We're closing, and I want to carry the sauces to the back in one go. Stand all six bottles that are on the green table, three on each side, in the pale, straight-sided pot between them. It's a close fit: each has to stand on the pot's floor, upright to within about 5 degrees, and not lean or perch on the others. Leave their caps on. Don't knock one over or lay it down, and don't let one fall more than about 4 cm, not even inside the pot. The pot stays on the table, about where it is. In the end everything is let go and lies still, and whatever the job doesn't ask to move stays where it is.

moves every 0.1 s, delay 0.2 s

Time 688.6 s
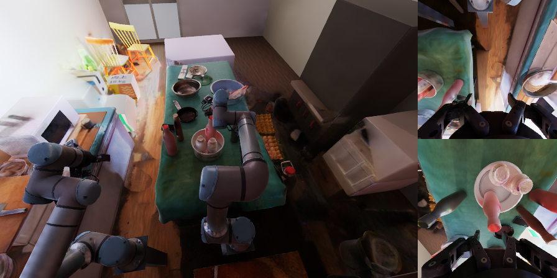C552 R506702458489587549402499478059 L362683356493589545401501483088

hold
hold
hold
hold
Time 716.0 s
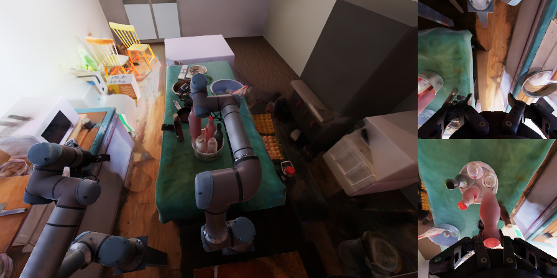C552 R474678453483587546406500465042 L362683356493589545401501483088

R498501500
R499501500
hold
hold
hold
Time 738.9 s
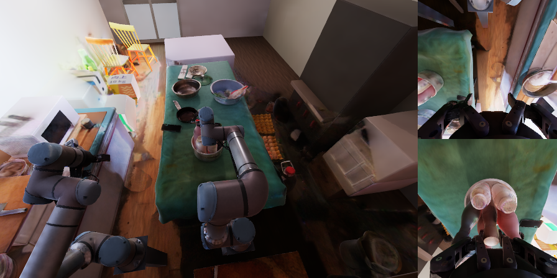C552 R498714441504587550400500507039 L362683356493589545401501483088

R499504500500500500517
R499503500500500500517
R500502500500500500517
R499496498500500500514
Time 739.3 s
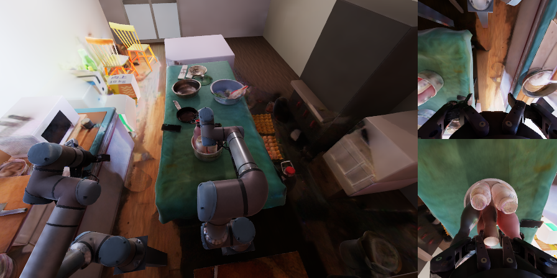C552 R498715441504587550400500507039 L362683356493589545401501483088

R500491496
R499475491
R499459487
R499447481
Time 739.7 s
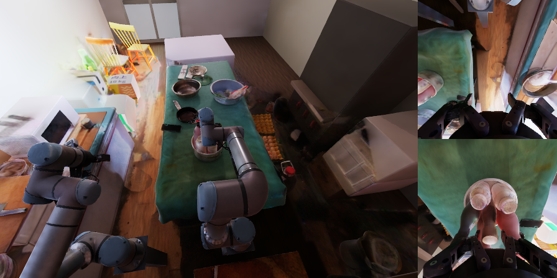C552 R498715441504586550400500507056 L362683356493589545401501483088

R498441476
R498438472500500500532
R498436469500500500532
R498451476500500500532
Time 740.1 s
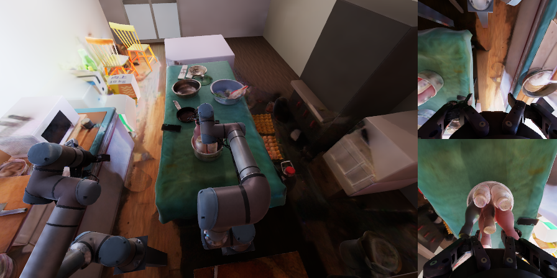C552 R498704437504586550400500507056 L362683356493589545401501483088

R499466483500500500532
R499480489499500500517
R500490494
R500495497
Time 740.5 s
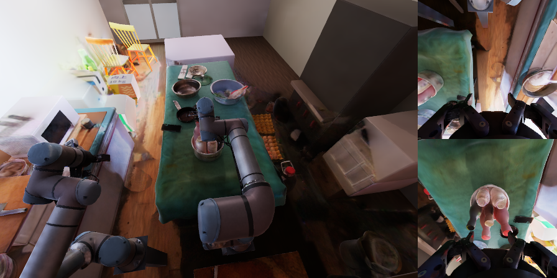C552 R498692431504586550400500507087 L362683356493589545401501483088

R500497498
hold
hold
hold
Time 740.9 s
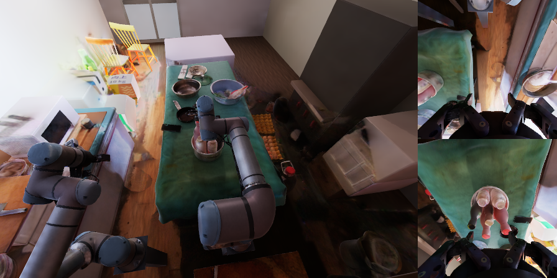C552 R498689430504587550400500507088 L362683356493589545401501483088

R500502501
R500502501
R500502501
R500502501
R500502501
hold
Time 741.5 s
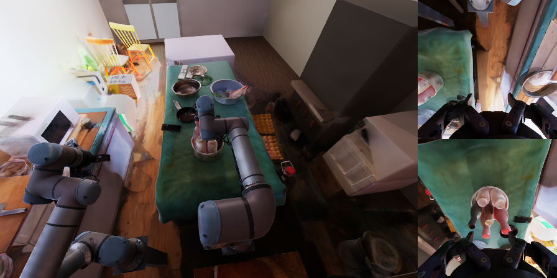C552 R497689430504587550400500507088 L362683356493589545401501483088

hold
hold
hold
hold
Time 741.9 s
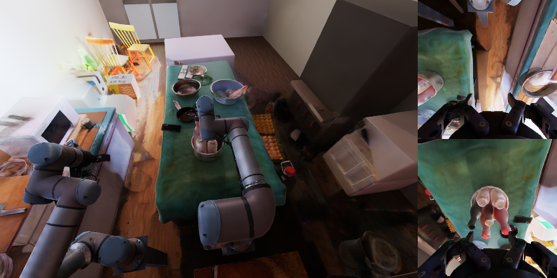C552 R497690430504587550400500507088 L362683356493589545401501483088

hold
hold
hold
hold
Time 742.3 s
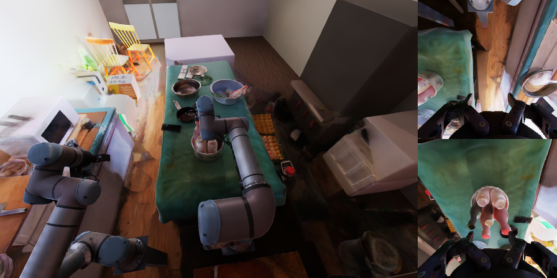C552 R497690430504587550400500507088 L362683356493589545401501483088

hold
hold
hold
hold
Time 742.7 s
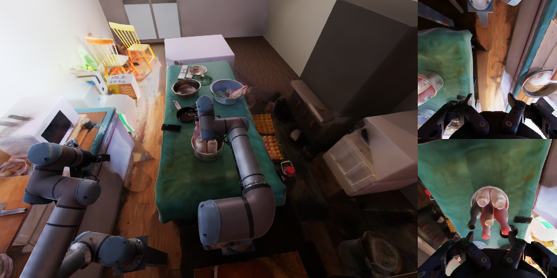C552 R497690430504587550400500507088 L362683356493589545401501483088

hold
hold
hold
hold
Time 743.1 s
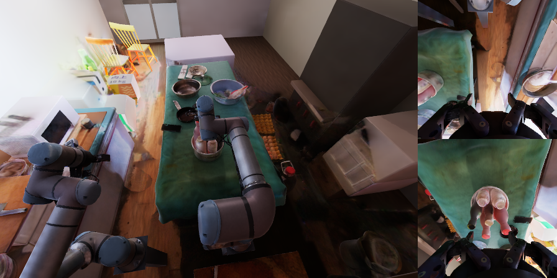C552 R497690430504587550400500507088 L362683356493589545401501483088

done
